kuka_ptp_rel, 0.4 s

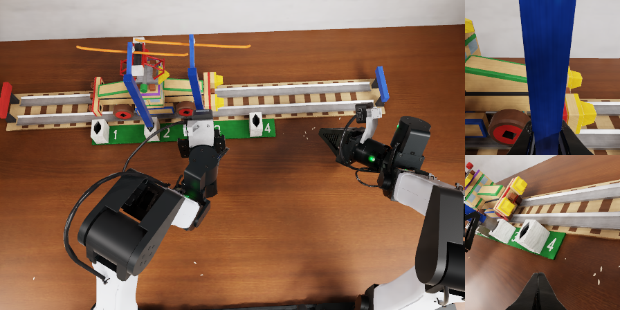R joints -14 101 40 23 -59 6, 393 -199 105, 60 73 -32, 45 -64 -62, 0. L joints -32 119 41 68 -33 -6, 448 79 102, 99 2 -15, 3 -100 2, 16. Camera 29 22 899, 37 -1 -93, -4 -100 0

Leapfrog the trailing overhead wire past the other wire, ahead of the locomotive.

L: PTP_REL {A1 0.71, A2 1.12, A3 0.08, A4 -6.11, A5 2.39, A6 0.01}
L: GRIP(0.0)
